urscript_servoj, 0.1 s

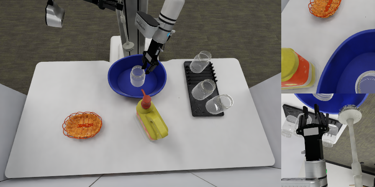R joints 11 77 -106 -107 121 65 88, 213 -36 349, -6 92 -39, -95 -16 -25, 16. L joints -51 -88 148 104 -38 -57 -19, 343 59 158, 35 -30 -89, -88 -42 -21, 26. Camera 648 13 650, -36 3 -93, 4 100 2
servoj([0.1925, 1.3388, -1.8579, -1.8592, 2.1086, 1.1424, 1.5291]) # right
rq_move(191) # right
servoj([-0.8968, -1.5291, 2.5856, 1.8084, -0.6599, -0.9899, -0.3304]) # left
rq_move(148) # left

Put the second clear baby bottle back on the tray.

rq_move(255) # right
servoj([-0.9158, -1.5788, 2.5929, 1.7473, -0.6506, -0.9752, -0.3256]) # left
rq_move(143) # left
